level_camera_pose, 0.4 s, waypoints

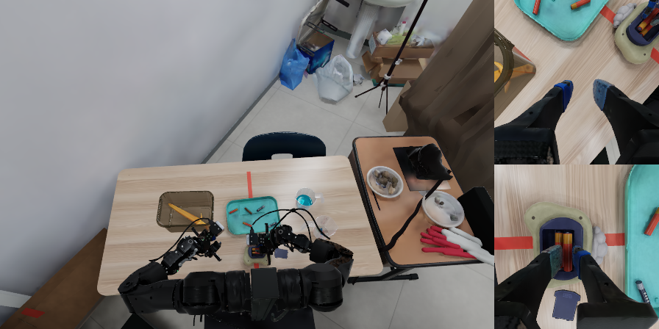R 42 1188 326, -47 88 -2, -3 0 100, 11. L -121 1115 336, 39 85 36, 68 0 -74, 23. Camera 1244, 0 85 53, 100 0 0
R510797331453588498497500600011 L470779334539585536568500426023

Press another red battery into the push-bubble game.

R510797331453588498497500600024 L470779334539585536568500426024
